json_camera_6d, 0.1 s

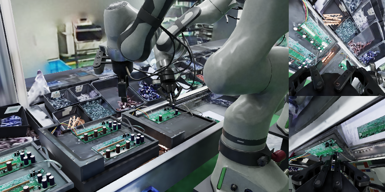R 136 38 1223, 15 93 -34, 97 -8 21, 12. L -74 -8 986, 2 75 66, 2 -66 75, 88. Camera 521, 0 -93 -36
{"right": {"position": [0.136, 0.038, 1.223], "rotation": [-0.171, 0.364, 0.916, 0.973, -0.083, 0.214], "gripper": 0.012}, "left": {"position": [-0.074, -0.008, 0.986], "rotation": [-1.000, -0.002, 0.028, 0.022, -0.659, 0.752], "gripper": 0.088}}

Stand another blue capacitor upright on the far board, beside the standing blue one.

{"right": {"position": [0.135, 0.046, 1.226], "rotation": [-0.172, 0.362, 0.916, 0.973, -0.084, 0.216], "gripper": 0.000}, "left": {"position": [-0.074, -0.008, 0.986], "rotation": [-1.000, -0.001, 0.028, 0.022, -0.658, 0.753], "gripper": 0.088}}
